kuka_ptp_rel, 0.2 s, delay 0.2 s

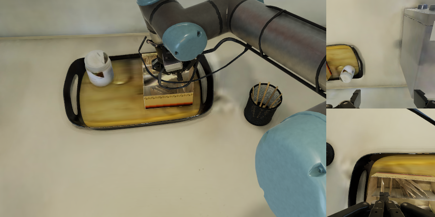R joints 117 -57 78 -107 -101 20, 567 -22 120, 3 -20 -98, -12 97 -21, 1. L joints 73 -126 111 -102 -82 -15, 372 464 424, 48 0 -88, 0 100 0, 88. Camera 0 0 855, 53 3 -85, 1 -100 -2

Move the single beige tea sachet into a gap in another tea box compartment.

R: PTP_REL {A1 0.05, A2 0.20, A3 0.18, A4 -0.36, A5 0.00, A6 0.05}
R: GRIP(0.0)
